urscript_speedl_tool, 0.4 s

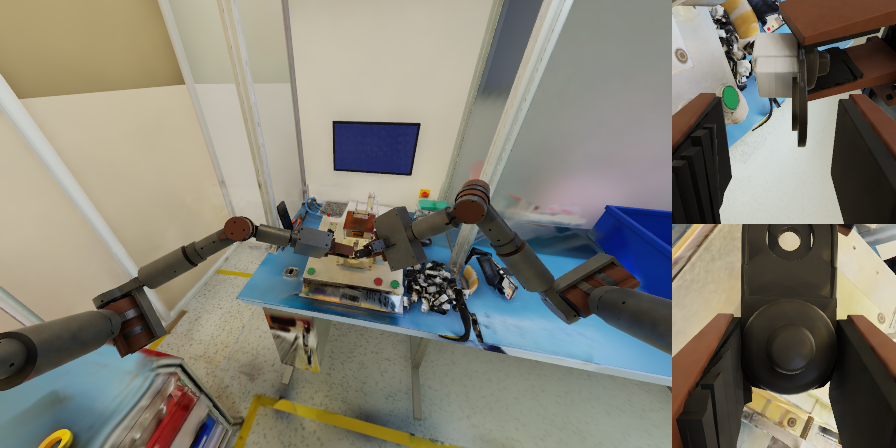R 92 435 497, -58 71 41, -30 -64 70, 24. L 23 434 492, 95 31 1, 25 -77 -59, 30. Base. Head 0 34. Camera 684, -1 57 82, 100 2 0

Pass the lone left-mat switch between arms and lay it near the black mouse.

speedl(in_tool([-0.120, 0.051, -0.066, -0.27, -0.38, 1.02]), a=5) # right
rq_move(255) # right
speedl(in_tool([0.016, -0.009, -0.078, 0.16, -0.08, 0.26]), a=5) # left
rq_move(149) # left
set_base([0.000, 0.000, 0.005])
set_head([0.00, 0.00])
